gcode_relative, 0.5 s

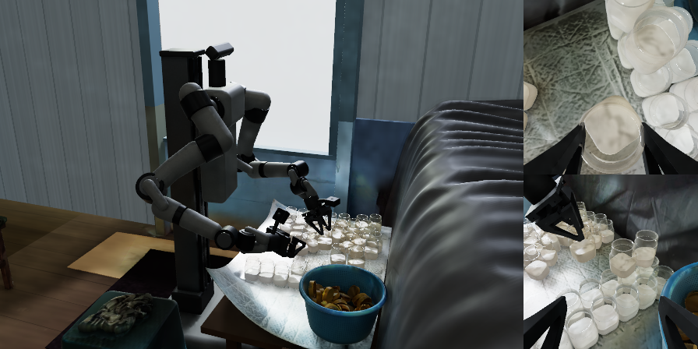R 355 -193 233, 56 79 -27, 82 -58 0, 74. L 425 28 174, 47 -22 -85, -44 -90 -2, 44. Base. Camera 617 -1583 978, -24 91 -34, 97 26 0

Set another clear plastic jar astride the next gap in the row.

T1 G91 G1 X0.0 Y0.0 Z0.0 A0.0 B0.0 C0.0 S73.9
T2 G91 G1 X-13.7 Y-54.8 Z3.0 A-1.2 B1.1 C-5.5 S38.0
